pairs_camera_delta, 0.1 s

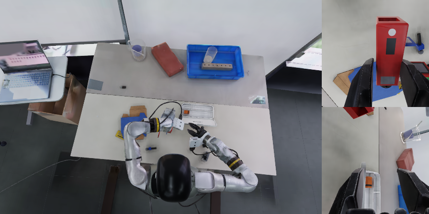R 156 108 964, -63 -46 63, 4 -82 -56, 38. L 19 109 968, -10 41 91, -23 88 -42, 26. Camera 1084, 1 -32 -95

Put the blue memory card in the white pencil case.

R: position x=-18 y=+18 z=-17 rotation rx=+12.8 ry=-2.9 rz=-2.0 grip=+1 | L: position x=+0 y=+0 z=+0 rotation rx=+0.1 ry=-0.1 rz=+0.0 grip=-26
